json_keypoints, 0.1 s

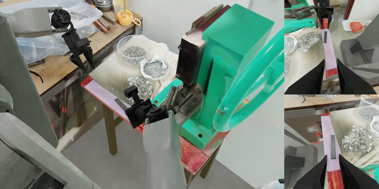R 450 -37 36, 10 76 -64, 99 -14 0, 33. L 445 182 106, -11 -76 -65, -99 14 1, 33. Camera -7 -512 1004, 45 41 -80, 69 -73 1
{"right": {"points": [437.5, -128.3, 113.8, 423.7, -33.8, 36.6, 475.8, -41.0, 36.3]}, "left": {"points": [457.7, 272.4, 183.0, 418.4, 185.3, 105.7, 471.0, 178.0, 105.4]}}

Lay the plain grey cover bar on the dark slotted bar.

{"right": {"points": [437.5, -126.2, 112.3, 423.5, -31.3, 35.4, 476.5, -38.9, 35.1]}, "left": {"points": [457.9, 272.4, 183.0, 417.9, 185.4, 105.7, 471.7, 178.0, 105.3]}}
